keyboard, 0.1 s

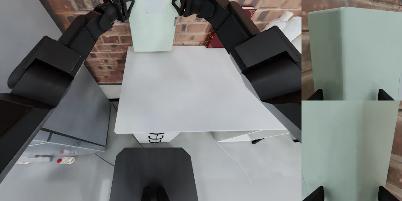R 122 163 609, -66 8 75, 75 1 66, 50. L -99 159 604, 65 -19 74, 75 -2 -66, 50. Base. Camera 422, 0 86 50, 100 0 0

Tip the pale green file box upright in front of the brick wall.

R> a5 r1 w1 q1 x1 L> d3 r4 w1 i1 x1
